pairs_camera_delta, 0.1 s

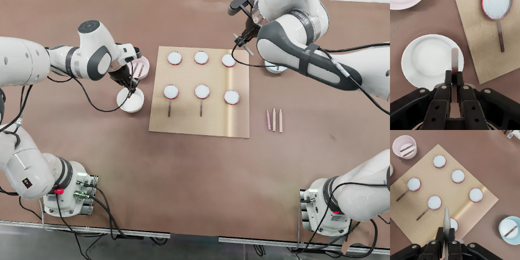R 162 -297 970, -20 10 97, 73 -65 22, 10. L -260 -166 1185, 18 43 88, 90 29 -33, 7. Camera 1206, 1 -32 -95

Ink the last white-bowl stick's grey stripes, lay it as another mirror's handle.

R: position x=+0 y=+0 z=+0 grip=-9 | L: position x=+11 y=-9 z=-38 rotation rx=-3.1 ry=+11.1 rz=+7.0 grip=-7
